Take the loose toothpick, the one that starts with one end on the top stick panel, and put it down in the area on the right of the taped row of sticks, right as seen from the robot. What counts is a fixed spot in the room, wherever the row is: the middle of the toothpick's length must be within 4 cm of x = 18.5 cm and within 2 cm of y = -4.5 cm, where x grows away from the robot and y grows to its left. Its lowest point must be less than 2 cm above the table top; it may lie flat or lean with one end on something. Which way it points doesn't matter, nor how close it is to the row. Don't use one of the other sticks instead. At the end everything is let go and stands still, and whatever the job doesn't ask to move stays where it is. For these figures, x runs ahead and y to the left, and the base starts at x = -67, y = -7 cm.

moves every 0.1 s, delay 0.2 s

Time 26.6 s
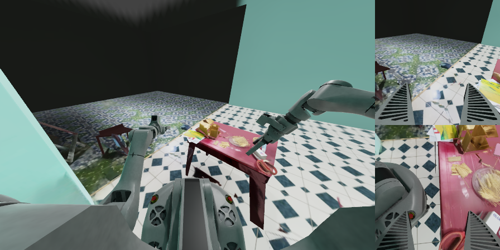C527 R593608375470591529569500572119e630537273 L447607442499539592600499501119e437593284 E500527

B517487517
B517487517
B517487516
B518487516
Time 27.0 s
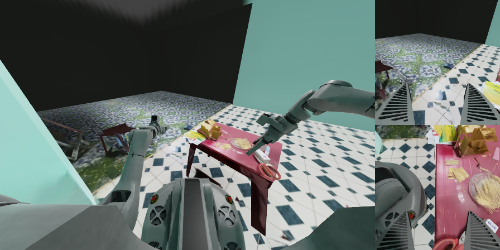C527 R593608375469591529569500572119e630537273 L447607442499539592600499501119e437593285 E500527

B518488516
B518488517
B518488517
B518489517
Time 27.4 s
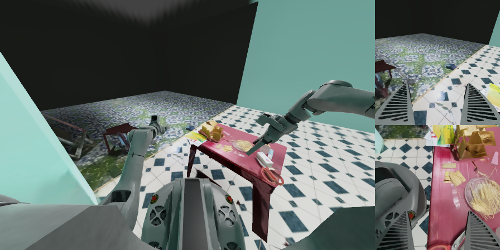C527 R593608375469591529569500572119e630537273 L447607442499539592600499501119e437593284 E500527

B518489517
B519489517
B519489517
B519489517
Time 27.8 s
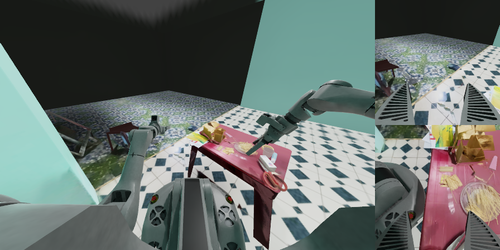C527 R593608375469591529569500572119e630537273 L447607442499539592600499501119e437593285 E500527

B519489516
B519489516
B519489517
B519489517
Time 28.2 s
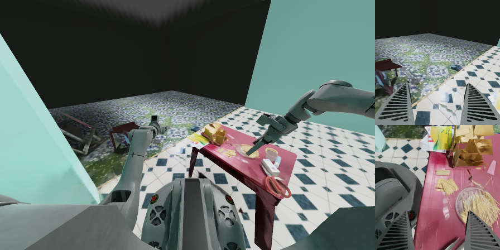C527 R593608375469591529569500572119e630537273 L447607442499539592600499501119e437593284 E500527

B515492512
B511495507
B507498503
hold
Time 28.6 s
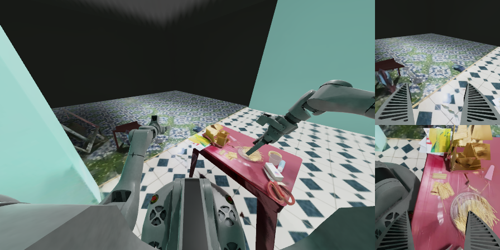C527 R593608375469591529569500572119e630537273 L447607442499539592600499501119e437593284 E500527

hold
hold
hold
R500510504500497499460
R500521508500493499460
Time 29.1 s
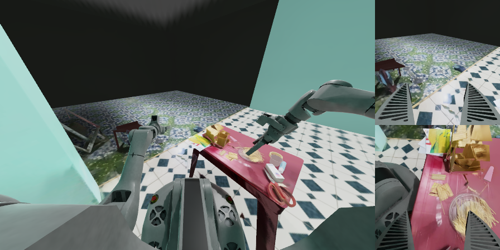C527 R593608375469591529569500572119e630537273 L447607442499539592600499501119e437593284 E500527

R498531511499491499460
R496535512499492499460
R495534511499493499460
R495531508499493499476
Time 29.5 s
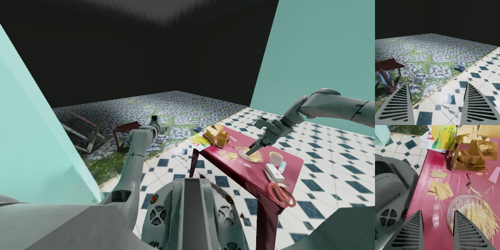C527 R594616378468591526563500578054e629541276 L447607442499539592600499501119e437593284 E500527

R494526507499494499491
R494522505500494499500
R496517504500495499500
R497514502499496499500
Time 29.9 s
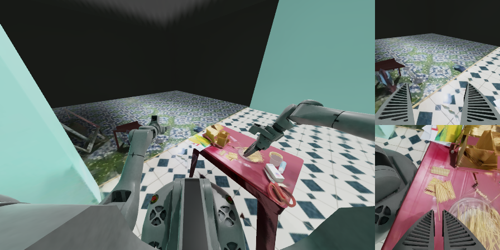C527 R593626382468592523557500582017e626545281 L447607442499539592600499501119e437593284 E500527

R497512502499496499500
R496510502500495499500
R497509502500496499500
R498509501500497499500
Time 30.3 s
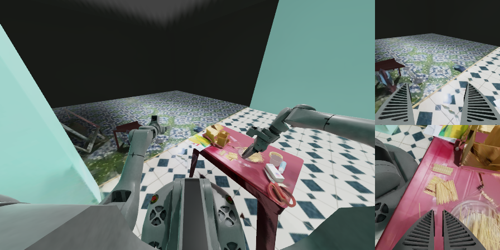C527 R591632383467592520551500586017e624548284 L447607442499539592600499501119e437593284 E500527

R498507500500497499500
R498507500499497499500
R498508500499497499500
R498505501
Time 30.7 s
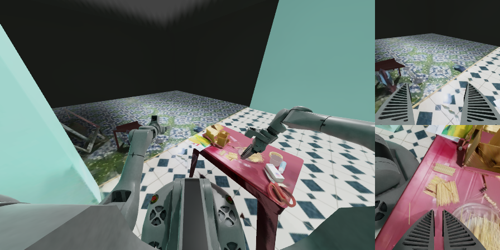C527 R590634384467593518548499588017e623549285 L447607442499539592600499501119e437593284 E500527

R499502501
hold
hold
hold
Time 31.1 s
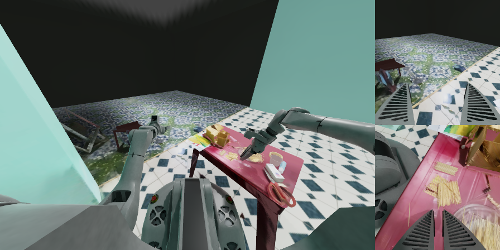C527 R590635384467593517546500589017e622549286 L447607442499539592600499501119e437593284 E500527

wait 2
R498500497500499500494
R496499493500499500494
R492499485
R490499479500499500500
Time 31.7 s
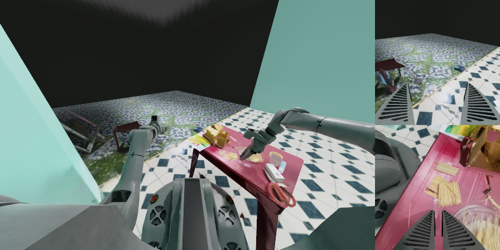C527 R589635383467593517545499589013e622549286 L447607442499539592600499501119e437593284 E500527

R489499479
R491499482
R495500489500500501500
R496501490
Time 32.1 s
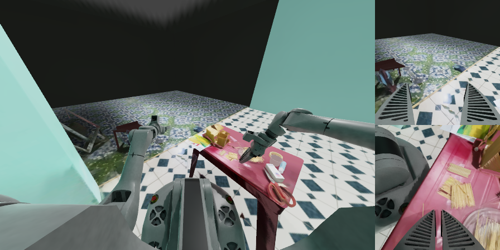C527 R585635377467593517543499590011e625548281 L447607442499539592600499501119e437593284 E500527

R494501490500499501500
R495501491
R496502494
R496503495
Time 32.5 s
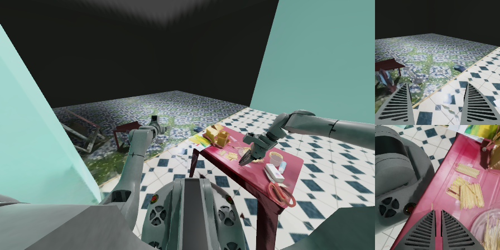C527 R583636372467593516542499591011e627547277 L447607442499539592600499501119e437593284 E500527

R496503495
R498502496
R499503497
R499505497
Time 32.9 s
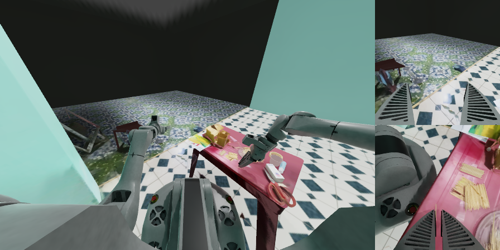C527 R582637370466593516541499591011e627547276 L447607442499539592600499501119e437593284 E500527

R498504498
R498502498
R498502499
R499502499
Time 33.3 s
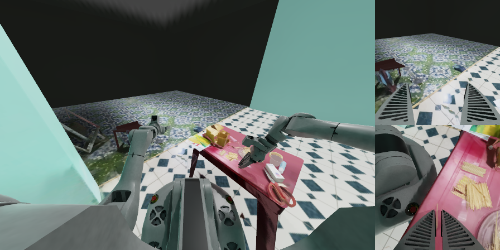C527 R582638369467593516541499591011e627547276 L447607442499539592600499501119e437593284 E500527

hold
hold
R498500499
hold
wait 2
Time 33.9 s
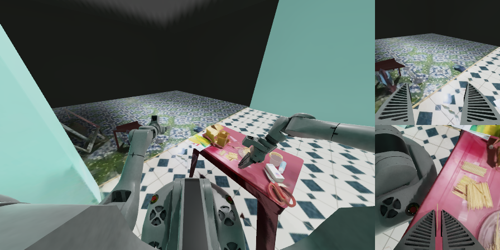C527 R581639369466593516542499591011e627547275 L447607442499539592600499501119e437593284 E500527

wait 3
R500501500
R500501499
R500501499
R500502500
hold
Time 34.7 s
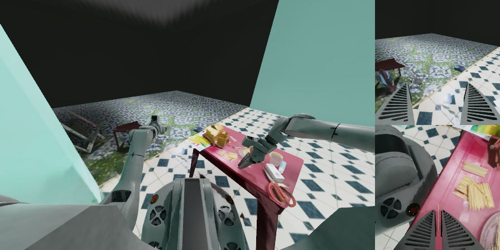C527 R581639369466593516542500591011e627547275 L447607442499539592600499501119e437593284 E500527

R500501500
R500502500500500500495
R500502500500500500495
R500501500500500500495
hold
R500497500
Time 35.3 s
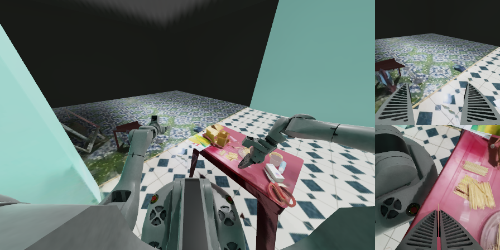C527 R581639369466593516542500591002e627548275 L447607442499539592600499501119e437593284 E500527

R500493500
R497487506
R495481512
R494482516
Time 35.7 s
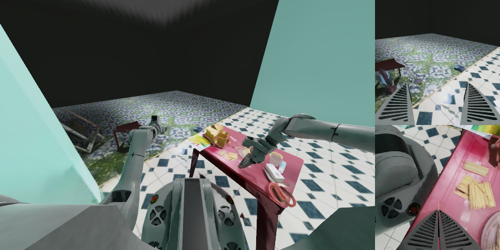C527 R581638368466593516542500591000e627547276 L447607442499539592600499501119e437593284 E500527

R496485516
R498491510
R500495505
R501497503
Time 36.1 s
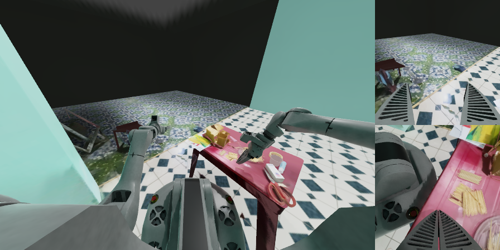C527 R578633372466593515542501591000e626547279 L447607442499539592600499501119e437593284 E500527

R501497503
R501497503
R502497503
R501498502
hold
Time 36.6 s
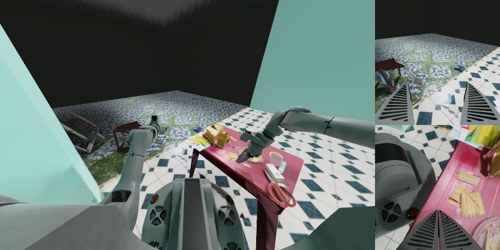C527 R578633373466593516542500591000e626547280 L447607442499539592600499501119e437593284 E500527

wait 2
R502502497500500500510
R503504494500500500510
R504507491500500500508
R503510489
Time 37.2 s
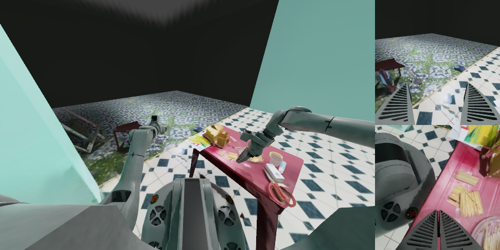C527 R579632373466593516542500591001e626547280 L447607442499539592600499501119e437593284 E500527

R501508491
R500508493
R499508493
R499508493
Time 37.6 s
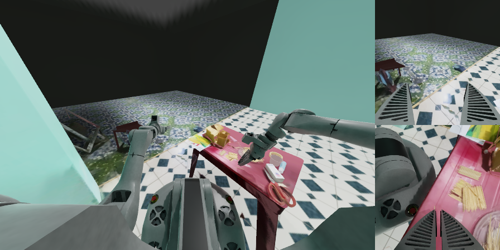C527 R581635371467593517542499591009e627547277 L447607442499539592600499501119e437593284 E500527

R499509494
R498509495
R498508495
R498507496
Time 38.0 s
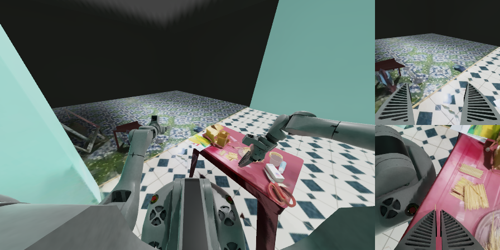C527 R582637370467593517542499591009e627547276 L447607442499539592600499501119e437593284 E500527

R497506496
R497506496
R497505496
R496505496
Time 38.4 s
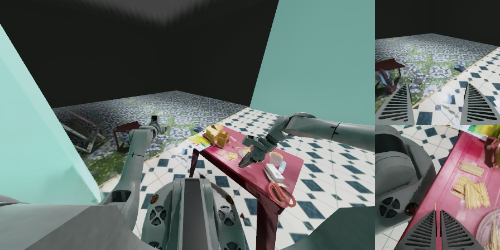C527 R582638370467593517542498591009e627547275 L447607442499539592600499501119e437593284 E500527

R496505496e498507499
R497505496e498507499
R499509492
R500506495
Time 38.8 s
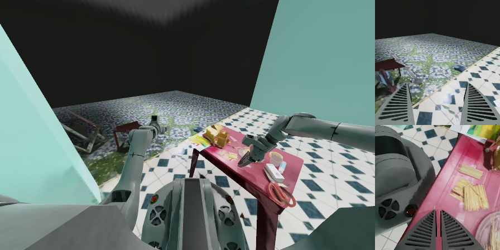C527 R581638370466592517542498591009e627548275 L447607442499539592600499501119e437593284 E500527

R500503498
R500503498
R500502498
R500501499
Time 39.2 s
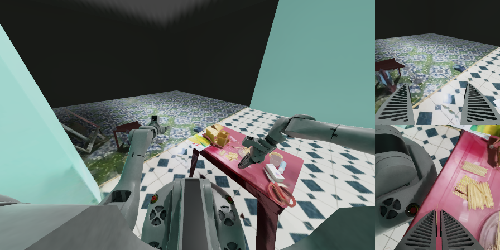C527 R581639369466593516542499591009e627549275 L447607442499539592600499501119e437593284 E500527

hold
R500501499
R500502499
R500501499
R499501498
R499501497
R499502497
R499502497
R499502497499500500495
R499503498499500500495
R499502499
